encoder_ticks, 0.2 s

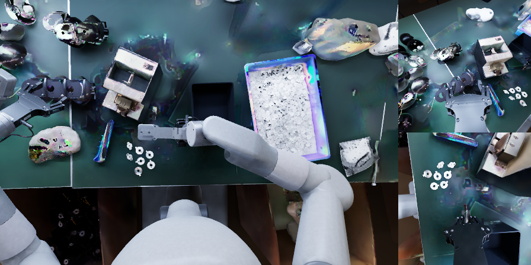R joints 36 26 -66 -106 -17 64 66, 290 35 67, -1 33 -95, 100 5 0, 8. L joints 9 34 -29 -110 13 49 -77, 393 375 186, 59 -35 -73, -51 -86 1, 71. Camera 301 6 877, -1 -6 -100, 1 -100 6
2459,2339,1297,837,1858,2772,2800,8,2147,2429,1719,793,2197,2603,1169,71

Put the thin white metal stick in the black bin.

2497,2437,1349,780,1890,2721,2849,0,2286,2680,1701,883,2024,2507,1140,71
